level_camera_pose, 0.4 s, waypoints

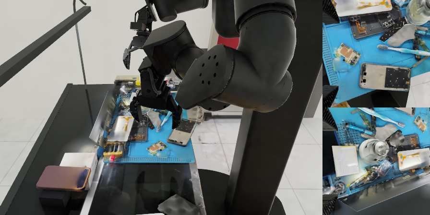R -92 489 1047, -11 88 -45, -97 0 23, 105. L -12 502 682, 4 97 24, 96 3 -28, 105. Camera 611, 0 54 84, 100 0 0
R477622512489588455403500523105 L497625420504597524596503472105

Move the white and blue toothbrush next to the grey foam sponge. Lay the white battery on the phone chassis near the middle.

L500627422508598520594500466105
